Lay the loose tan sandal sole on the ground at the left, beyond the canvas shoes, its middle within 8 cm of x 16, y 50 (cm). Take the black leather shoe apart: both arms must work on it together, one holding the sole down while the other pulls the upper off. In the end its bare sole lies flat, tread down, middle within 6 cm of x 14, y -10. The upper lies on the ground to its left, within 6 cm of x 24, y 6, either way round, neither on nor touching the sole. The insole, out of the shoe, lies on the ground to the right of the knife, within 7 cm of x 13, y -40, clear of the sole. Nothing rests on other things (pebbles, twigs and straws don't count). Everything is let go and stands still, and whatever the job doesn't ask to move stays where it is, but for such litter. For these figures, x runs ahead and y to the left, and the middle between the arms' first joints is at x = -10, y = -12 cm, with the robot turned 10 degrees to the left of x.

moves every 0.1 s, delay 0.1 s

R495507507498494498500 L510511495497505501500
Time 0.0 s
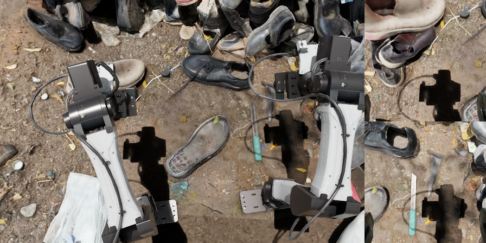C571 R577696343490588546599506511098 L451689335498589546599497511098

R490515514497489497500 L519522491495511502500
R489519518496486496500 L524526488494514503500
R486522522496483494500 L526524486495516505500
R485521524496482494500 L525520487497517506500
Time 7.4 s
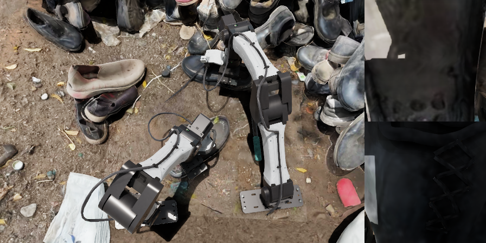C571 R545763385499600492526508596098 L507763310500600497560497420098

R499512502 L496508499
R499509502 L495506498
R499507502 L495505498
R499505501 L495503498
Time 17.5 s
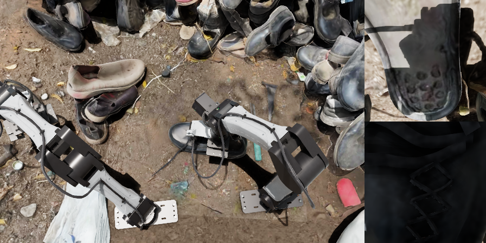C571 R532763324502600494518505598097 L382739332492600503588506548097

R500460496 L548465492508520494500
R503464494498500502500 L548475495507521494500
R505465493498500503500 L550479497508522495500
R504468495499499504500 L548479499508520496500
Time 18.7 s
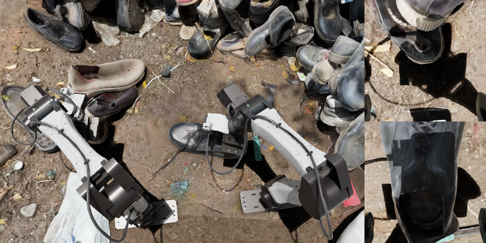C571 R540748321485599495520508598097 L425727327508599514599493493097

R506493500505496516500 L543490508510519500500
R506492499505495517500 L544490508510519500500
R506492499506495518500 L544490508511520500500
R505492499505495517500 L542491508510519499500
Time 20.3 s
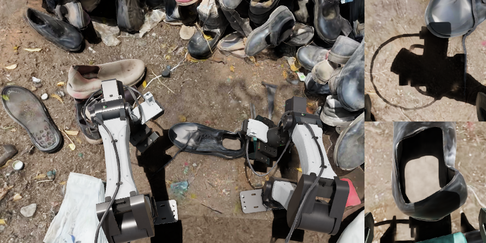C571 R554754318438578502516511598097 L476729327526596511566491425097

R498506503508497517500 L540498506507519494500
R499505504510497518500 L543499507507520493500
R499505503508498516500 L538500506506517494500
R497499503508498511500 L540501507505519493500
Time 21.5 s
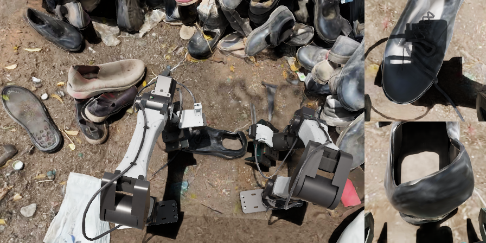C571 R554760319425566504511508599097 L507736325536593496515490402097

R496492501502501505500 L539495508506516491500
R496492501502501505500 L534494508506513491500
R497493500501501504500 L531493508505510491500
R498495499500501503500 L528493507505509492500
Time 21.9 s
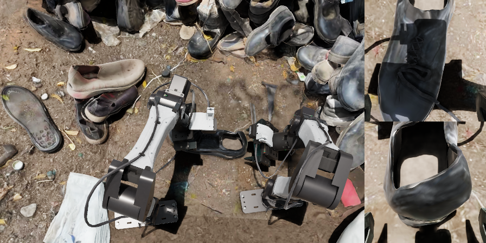C571 R554759319423564505512506599097 L515739324537592491500490400097

R499496498 L526492507504508492500
R499497498 L524491507504507492500
R499497497 L523491507504506492500
R499497497 L523491506504506493500
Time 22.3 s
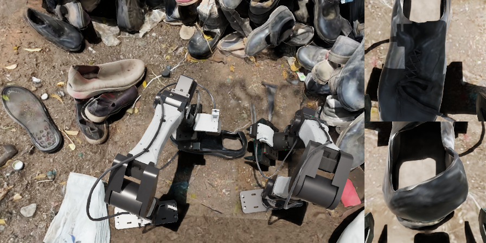C571 R554759320423563506512505599097 L519740323538592489494491401097

R499498497 L524491505504507493500
R499498497 L521491505503505493500
R499498497 L518490506503504493500
R499498497 L516488507503503493500
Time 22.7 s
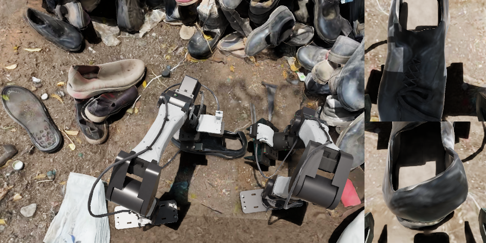C571 R554759320423563506512505599097 L521741323539591488490491401097

R499498497 L515488506503503493500
R499498497 L515488506503502494500
R499498497 L514488506503502494500
R499498498 L514488506503502494500
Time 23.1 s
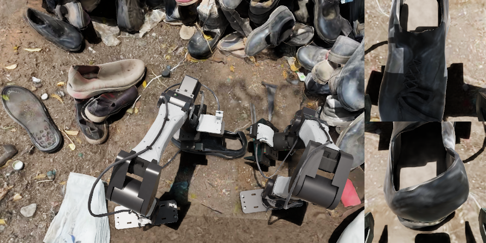C571 R554758319422563506512506599097 L522741323539591488490491401097

L514488506503502494500
L514488506503502494500
L514488506503502494500
L513490505502502495500
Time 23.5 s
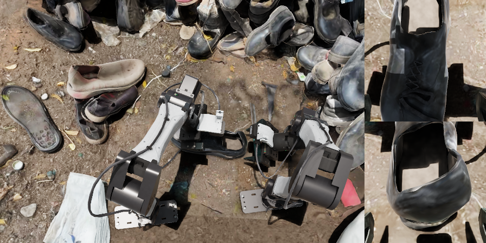C571 R553758319422562505512507599097 L523740323540591489489492401097

L509494503501501496500
L504498501
hold
hold
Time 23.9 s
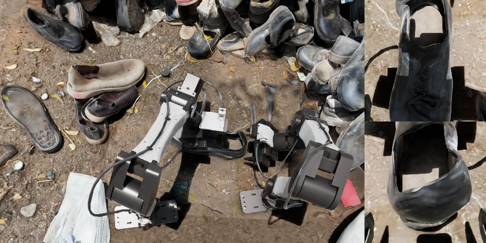C571 R553758319422562505512507599097 L525738324543590490487495401097

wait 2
R499508499501502500500 L506508499500501500500
R498515498501503500500 L512515497500503500500
R494521498501504500500 L516522496499503500500
R492523504502504499500 L515528494499502501500
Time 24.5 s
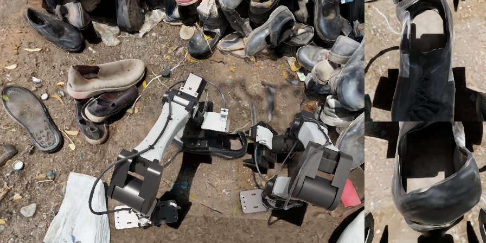C571 R552760317421562505513509599097 L527739324544589490485496401097

R489521509503503498500 L512529494
R488518512504502498500 L510527495
R490515514504502499500 L508523497
R495510514504503499500 L504517498
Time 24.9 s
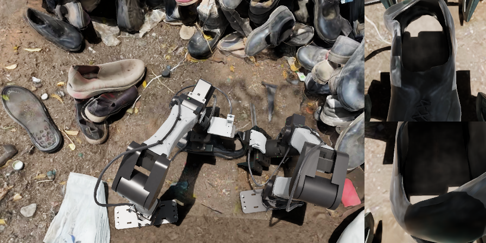C571 R549766315422562505514510599097 L532746323544589487481495402097

R498506512503503499500 L502515498
R500505509503502499500 L501514497
R499504506 L500516496498498502500
R499504505 L500517495498499503500
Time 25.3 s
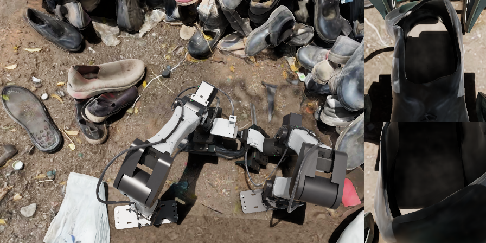C571 R548767317422562508516508598097 L534748323545589489482497402097

R499503505 L500517495498498503500
R499503505 L500516494498498503500
R499503505 L498514494498498503500
R499503504 L497512496498498503500
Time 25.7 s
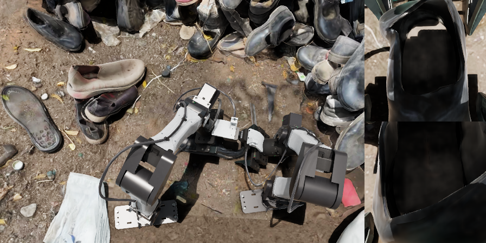C571 R548767317422563508517508598097 L536751323545589488481496402097

R499503504 L496510496498498503500
R499503504 L495509495498498503500
R499503504 L495509495498498503500
R499503504 L495509495498498503500
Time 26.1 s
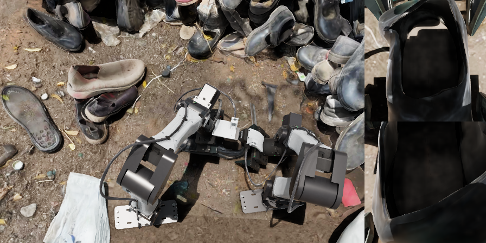C571 R548767318422563508517508598097 L536751323545589488481496402097

R499503504 L495509495498498503500
R500502504 L494509494498498503500
R500502503 L494509494498498503500
R500501502 L495507495498498503500
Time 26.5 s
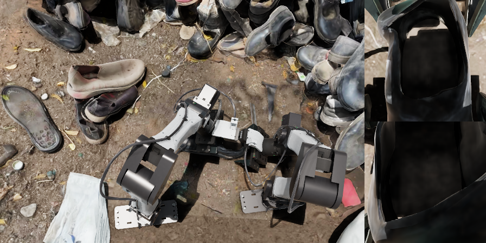C571 R548768318423563509517506598097 L536752323545589488482496402097

L497505498499498502500
L497504498
L497504498
L496504497
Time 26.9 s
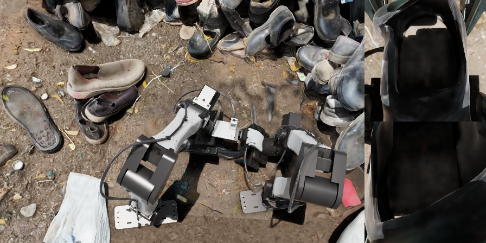C571 R548768319423563510517506598097 L536753323545589488482496402097

L496505497
L496505497
L496505497
L496504497
L496504497
L497504498
L497503498
L497503499
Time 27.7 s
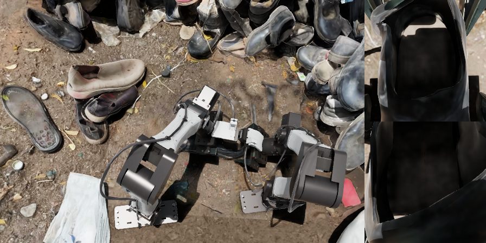C571 R548768319423563509517506598097 L536753322544589488482495402097

L497503498
L497503498
L497503498
L497503499
R500500500500500500460 L497503499500499502460
R500500500500500500460 L498502499500499502460
R500500500500500500460 L498502499500500502460
R500500500500500500460 L498502500500500502460
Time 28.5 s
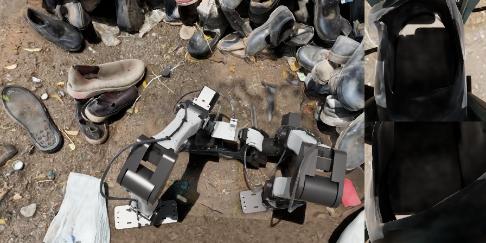C571 R548768319423563509517506598076 L535753322544589487483494402076

R500500500500500500460 L498502499500500502460
R500500500500500500460 L498502500500500502460
R500502500 L498500500
R500503500 L497498500
R500503500 L496492500
R500504500 L494486501
R500504500 L488478503501500504490
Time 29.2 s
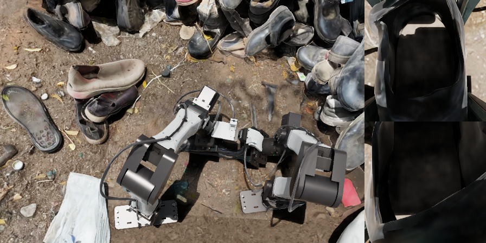C571 R548768319422563509517506598076 L535753322544589487483495402075

R501504500 L482471504501500506490
R501504500 L476464507503500506490
R501504500 L470460510504500506490
R501503500 L463459514504500505490
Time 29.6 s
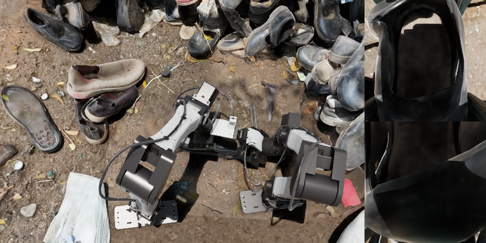C571 R547768319422562509517507598076 L532749323540591486484492402075

R501503499 L460460516503500504490
R501503499 L467468511502501503490
R501503499 L468474513501498502490
R501503500 L469479516501494501490
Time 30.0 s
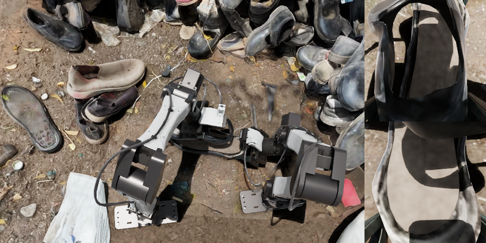C571 R547768319422562509517507598076 L523742330537592490487494401075

R501503500 L469485525501487499490
R501503499 L471491531501482499490
R501503499 L476496533500479498490
R501503500 L479499538501476497490
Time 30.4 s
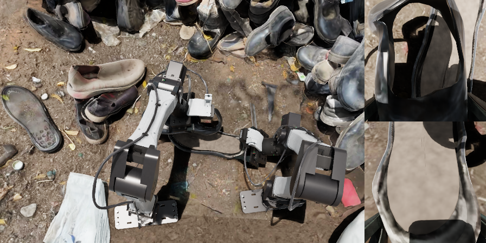C571 R547768319422562509517507598076 L513740337538592495500494400075

R501503499500500499523 L479499543503474497490
R501502499500500499523 L479497546504474496490
R502500500500500498520 L479497548504473496490
R503499500499500497500 L479497549504473497490
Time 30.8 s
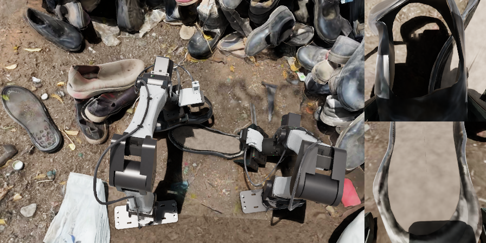C571 R547768319421561509517506598098 L506743347540592503525492403075

R504493500498500492500 L479497550505473497490
R505487499497500487500 L478497550505473497490
R508479500496500480500 L479504544505476498490
R511474501495501475500 L481511539505479499490
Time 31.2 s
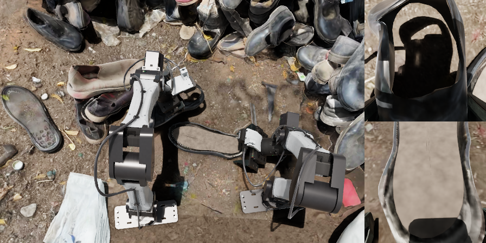C571 R547766318425565508515505599098 L499746359540591512548491413075

R511477500492503472500 L487520530505486499490
R510482497490505471500 L490528521505491500490
R507489497489506470493 L492529513504494500490
R506492500491507469493 L492525510504496501490
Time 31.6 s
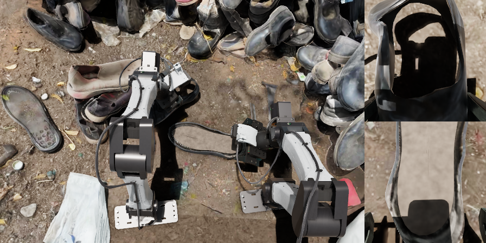C571 R546759319441581503512505599096 L496753365539590518558491419075

R505493504493508468491 L493514513505497501490
R506492507495509468494 L493508513505497501490
R507494509496509468492 L493507512505498501523
R507494511498509468494 L493507512505498501523
